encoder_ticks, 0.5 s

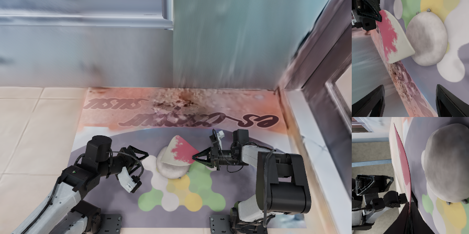R joints -4 88 31 -23 -75 12, 226 -112 98, 11 96 -26, -5 -25 -97, 2. L joints -22 43 26 -25 29 113, 194 91 140, 41 -70 -58, -31 50 -81, 60. Camera -110 -25 861, 57 -1 -82, 0 -100 1
2006,3048,2401,1788,1195,2184,2,1792,2541,2344,1767,2383,3335,60

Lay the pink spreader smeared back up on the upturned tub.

2029,3132,2346,2012,1202,2278,0,1792,2541,2344,1767,2383,3335,60
